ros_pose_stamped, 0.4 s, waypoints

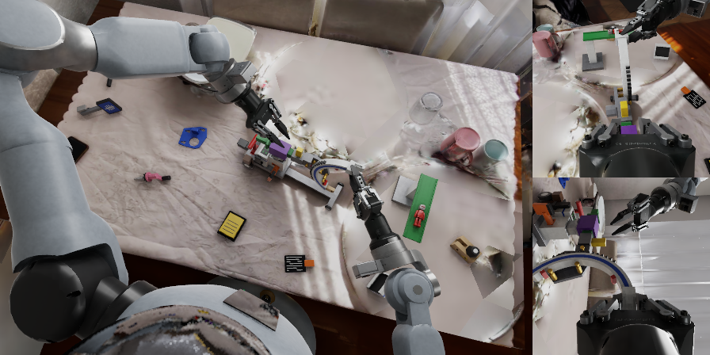R 465 -55 232, 70 72 -3, 5 0 100, 20. L 475 130 205, -5 -71 -70, -100 7 -1, 27. Camera 100 -12 1011, 31 16 -94, 46 -89 0
right_pose: {position: {x: 0.4647, y: -0.0551, z: 0.2318}, orientation: {x: 0.281, y: 0.662, z: 0.649, w: 0.250}}
right_gripper: {position: 0.0200}
left_pose: {position: {x: 0.4748, y: 0.1301, z: 0.2051}, orientation: {x: 0.626, y: -0.677, z: 0.267, w: 0.280}}
left_gripper: {position: 0.0271}

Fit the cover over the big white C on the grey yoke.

right_pose: {position: {x: 0.4711, y: -0.0550, z: 0.2311}, orientation: {x: 0.283, y: 0.661, z: 0.648, w: 0.251}}
right_gripper: {position: 0.0000}
left_pose: {position: {x: 0.4747, y: 0.1300, z: 0.2050}, orientation: {x: 0.627, y: -0.677, z: 0.267, w: 0.280}}
left_gripper: {position: 0.0279}
